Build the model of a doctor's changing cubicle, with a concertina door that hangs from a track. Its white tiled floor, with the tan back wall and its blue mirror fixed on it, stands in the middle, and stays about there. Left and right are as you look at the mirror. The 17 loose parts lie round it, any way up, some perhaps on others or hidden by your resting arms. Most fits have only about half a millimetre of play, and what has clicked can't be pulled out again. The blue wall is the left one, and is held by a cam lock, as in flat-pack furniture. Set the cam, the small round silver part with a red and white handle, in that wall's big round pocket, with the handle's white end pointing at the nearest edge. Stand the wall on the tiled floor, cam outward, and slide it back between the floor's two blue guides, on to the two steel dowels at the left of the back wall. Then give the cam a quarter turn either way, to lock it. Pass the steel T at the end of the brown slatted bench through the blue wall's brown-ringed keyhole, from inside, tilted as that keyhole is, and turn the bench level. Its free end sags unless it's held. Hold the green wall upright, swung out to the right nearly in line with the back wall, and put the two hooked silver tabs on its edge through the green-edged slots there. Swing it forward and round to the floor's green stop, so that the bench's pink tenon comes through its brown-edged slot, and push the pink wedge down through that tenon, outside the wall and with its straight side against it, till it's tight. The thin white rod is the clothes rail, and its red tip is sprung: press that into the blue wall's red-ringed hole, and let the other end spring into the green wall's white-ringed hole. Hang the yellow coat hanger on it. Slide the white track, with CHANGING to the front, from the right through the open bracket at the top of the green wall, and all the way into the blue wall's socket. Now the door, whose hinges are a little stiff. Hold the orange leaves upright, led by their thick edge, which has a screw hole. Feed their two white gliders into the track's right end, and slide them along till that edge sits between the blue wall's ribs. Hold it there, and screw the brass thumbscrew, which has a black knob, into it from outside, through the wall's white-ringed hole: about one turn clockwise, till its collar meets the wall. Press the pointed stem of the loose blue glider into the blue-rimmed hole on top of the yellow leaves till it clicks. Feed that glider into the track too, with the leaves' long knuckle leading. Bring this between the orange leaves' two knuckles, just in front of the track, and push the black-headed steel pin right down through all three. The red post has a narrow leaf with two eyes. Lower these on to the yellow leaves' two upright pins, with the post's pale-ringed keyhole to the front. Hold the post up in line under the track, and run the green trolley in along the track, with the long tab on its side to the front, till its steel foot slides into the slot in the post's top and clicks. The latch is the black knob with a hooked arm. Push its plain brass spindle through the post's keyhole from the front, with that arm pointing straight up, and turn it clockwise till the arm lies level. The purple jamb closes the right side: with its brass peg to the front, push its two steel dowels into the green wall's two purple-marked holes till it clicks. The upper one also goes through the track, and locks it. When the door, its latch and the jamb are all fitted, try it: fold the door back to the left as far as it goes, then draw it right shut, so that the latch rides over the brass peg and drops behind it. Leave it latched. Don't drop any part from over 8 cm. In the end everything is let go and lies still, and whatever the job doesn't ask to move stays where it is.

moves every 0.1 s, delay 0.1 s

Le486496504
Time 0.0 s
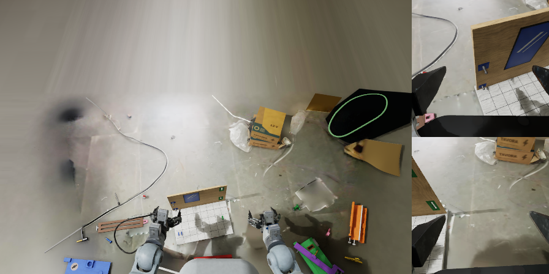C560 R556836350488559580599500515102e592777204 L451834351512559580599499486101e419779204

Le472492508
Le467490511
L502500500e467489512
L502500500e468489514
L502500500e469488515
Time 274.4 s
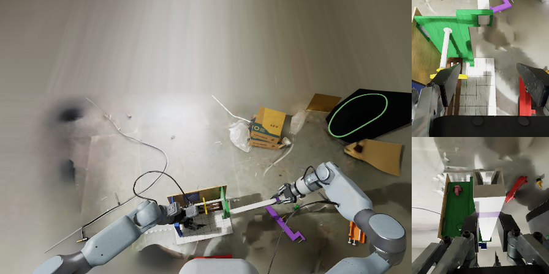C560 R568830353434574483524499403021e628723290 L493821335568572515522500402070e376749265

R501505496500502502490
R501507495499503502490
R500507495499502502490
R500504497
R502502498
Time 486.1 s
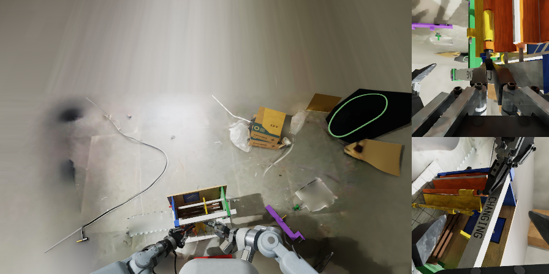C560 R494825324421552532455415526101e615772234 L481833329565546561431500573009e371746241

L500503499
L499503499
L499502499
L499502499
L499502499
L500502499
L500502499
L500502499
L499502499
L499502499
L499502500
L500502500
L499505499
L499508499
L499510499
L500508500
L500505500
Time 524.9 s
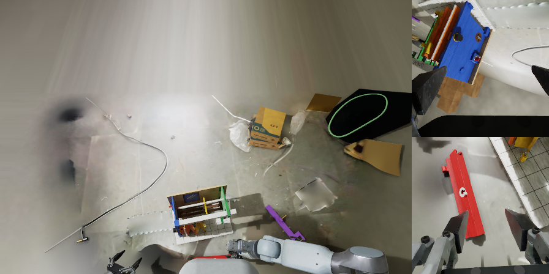C560 R516870304448585507511499599049e625751275 L415840300549550572413536535100e377725198

R503509497499493499500
R503508498500495499500
R502508496499494499500
R501508495499494498500
R502507497500495498500
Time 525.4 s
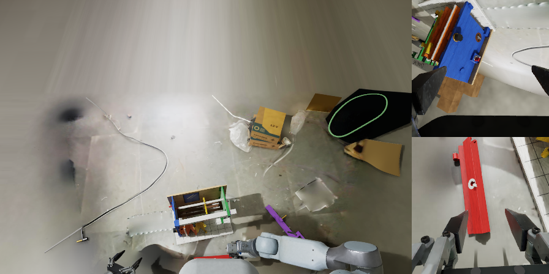C560 R517874302450586499499501600049e623752279 L415840300549550572413536535100e377725198

R501506496499495499500
R502507496499495499500
R502506498500495499500
R501504498
hold
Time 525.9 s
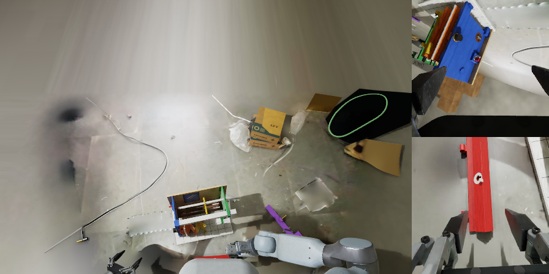C560 R517877301451587495492501600049e620753282 L415840300549550572413536535100e377725198

hold
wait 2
R495509498499500501494
R489517497499501501494
R492514496499501500495
R494512496
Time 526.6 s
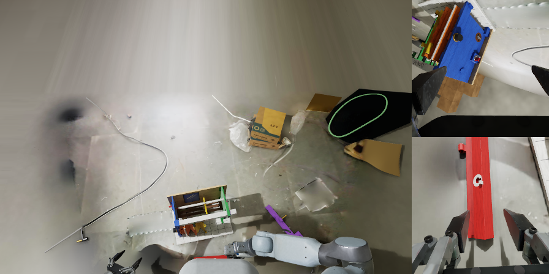C560 R514881300450587494492502600044e618756283 L415840300549550572413536535100e377725198

R494513498
R493513496500501501500
R495511497
R497509497
R496508498
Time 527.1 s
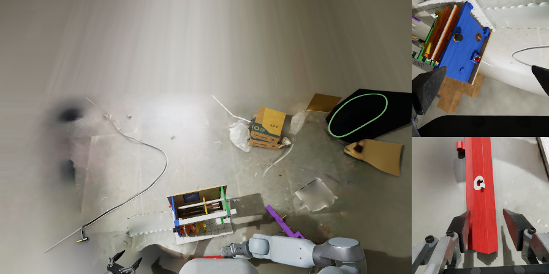C560 R511886300450586495493502600043e614760283 L415840300549550572413536535100e377725198

R497507498
R498505498
R498505498
R497506498
R498505498
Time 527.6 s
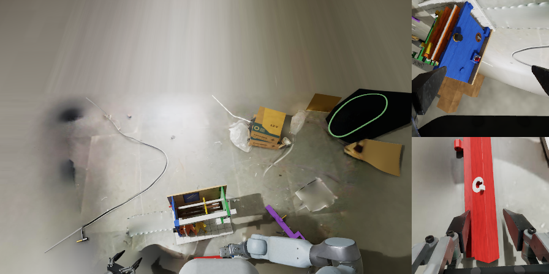C560 R510889299450586495493502600043e612762284 L415840300549550572413536535100e377725198

R499503498500500500460
R500501499500500500460
R500501498500500500468
R500500499500500500471
R500500499499500500471
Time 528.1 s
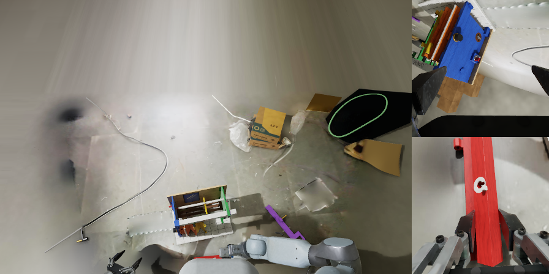C560 R509889299450586495493502600030e612762284 L415840300549550572413536535100e377725198

R500500499499500500471
hold
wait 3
R500487499
R500474499
R498465504503503505490
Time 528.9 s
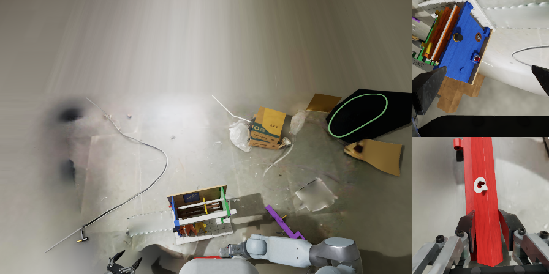C560 R510885298451587494493503600030e614760282 L415840300549550572413536535100e377725198

R496462509504506509490
R498463512505510512490
R496463513506511514490
R498463511506512514490
R498463511506512514490
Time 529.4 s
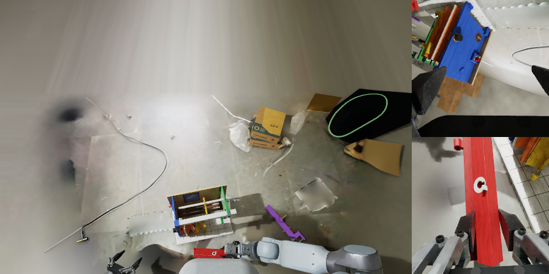C560 R509867305435575512510492599030e624752274 L415840300549550572413536535100e377725198

R499477505503507508490
R499478506503507508490
R498468512505511512490
R500477507503508508490
R499477506502507508490
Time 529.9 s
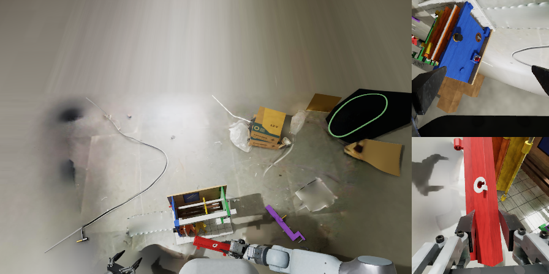C560 R510855309427562528526489596030e630748266 L415840300549550572413536535100e377725198

R498468513504510511490
R500477509503508507490
R498477507503508508490
R498468513504511511490
R500477509503508508490
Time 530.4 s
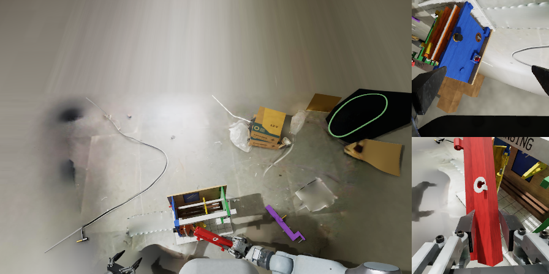C560 R509841316423547544544488589030e632746262 L415840300549550572413536535100e377725198

R499476509503508508490
R499469513503510511490
R498475509502508509490
R499490503501503503490 L514498504497499498460
R500497500 L528496507493497496460
